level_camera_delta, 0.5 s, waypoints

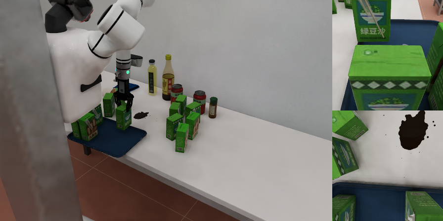R -182 664 1159, -4 100 -7, 89 1 -45, 34. L -365 772 1181, 63 69 -35, -49 0 -87, 0. Camera 788, 0 51 86, 100 0 0

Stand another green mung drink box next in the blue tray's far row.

R438501514503505506466 L500500500500500500500
